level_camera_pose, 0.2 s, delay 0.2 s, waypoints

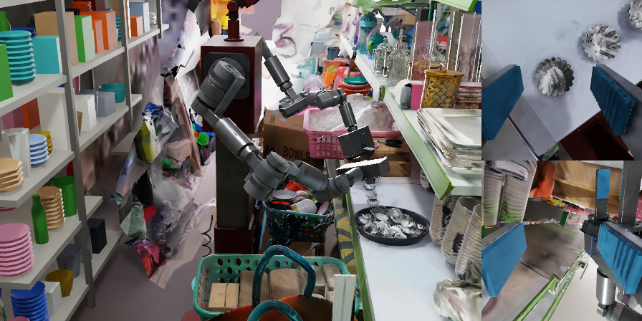R 447 640 1737, 52 10 85, -82 33 46, 58. L 455 732 1862, 33 90 -29, -66 0 -75, 56. Base. Camera 792, 0 34 94, 100 0 0
R612660684552510585418533546058 L614683715533590471434500425056 B500500500

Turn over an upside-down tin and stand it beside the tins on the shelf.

R612660684552510585418533546057 L606670724535590474441500420053
